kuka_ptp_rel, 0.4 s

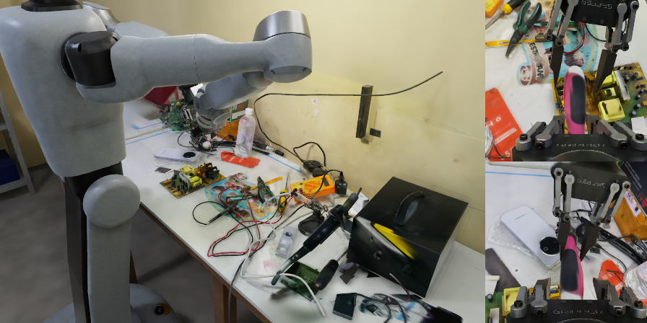R joints -149 -51 81 121 70 -18 10, 381 39 136, 29 63 -72, 96 -19 21, 53. L joints -17 -35 73 -104 -36 27 53, 391 81 130, -9 -48 -87, -98 18 0, 27. Camera -217 -922 684, 54 68 -49, 78 -62 0

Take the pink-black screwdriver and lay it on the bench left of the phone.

R: PTP_REL {A1 1.17, A2 1.43, A3 -0.30, A4 1.09, A5 -0.21, A6 -0.25, A7 -0.87}
R: GRIP(54.6)
L: PTP_REL {A1 0.08, A2 1.18, A3 0.22, A4 -0.49, A5 0.50, A6 -0.73, A7 0.23}
L: GRIP(0.0)
